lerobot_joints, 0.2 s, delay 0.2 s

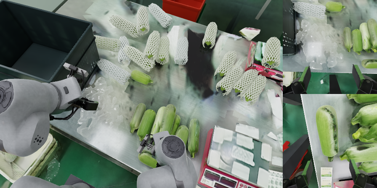R joints 39 -15 -4 -159 -3 146 -48, 315 -40 149, 3 1 -100, 100 -7 3, 79. L joints 5 -62 7 -159 0 125 9, 351 319 408, 48 -2 -88, 3 -100 4, 88. Camera 160 -5 1032, 43 20 -88, 42 -91 0
{"right_j1.pos": 38.6, "right_j2.pos": -15.3, "right_j3.pos": -3.7, "right_j4.pos": -159.4, "right_j5.pos": -3.3, "right_j6.pos": 145.7, "right_j7.pos": -47.7, "right_grip.pos": 91, "left_j1.pos": 5.5, "left_j2.pos": -61.6, "left_j3.pos": 6.9, "left_j4.pos": -159.1, "left_j5.pos": 0.0, "left_j6.pos": 125.1, "left_j7.pos": 8.7, "left_grip.pos": 100}

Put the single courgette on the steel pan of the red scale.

{"right_j1.pos": 40.5, "right_j2.pos": -3.9, "right_j3.pos": -2.7, "right_j4.pos": -155.1, "right_j5.pos": -1.4, "right_j6.pos": 151.0, "right_j7.pos": -50.2, "right_grip.pos": 91, "left_j1.pos": 5.5, "left_j2.pos": -61.6, "left_j3.pos": 6.9, "left_j4.pos": -159.1, "left_j5.pos": 0.0, "left_j6.pos": 125.1, "left_j7.pos": 8.7, "left_grip.pos": 100}
